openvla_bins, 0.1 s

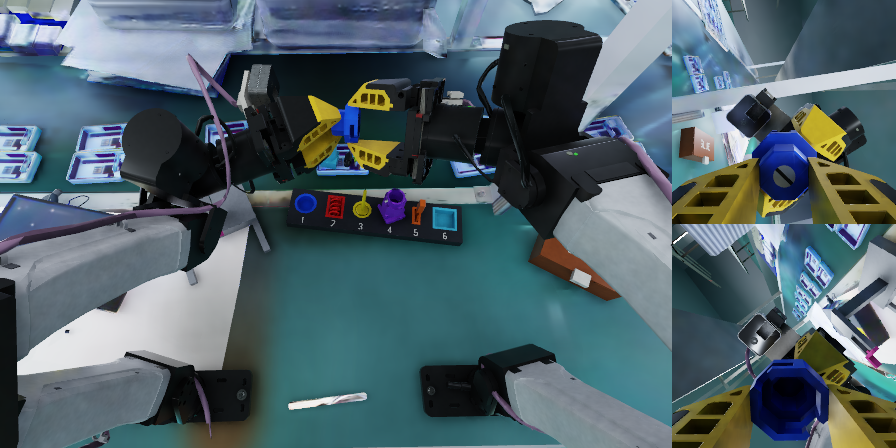R 26 -117 397, -91 -20 37, 0 87 49, 41. L -5 -118 403, 94 -35 0, -10 -28 -95, 27. Camera 590, 0 -41 -91

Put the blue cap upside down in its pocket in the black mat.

128 128 128 128 128 128 76 128 128 128 128 128 128 113
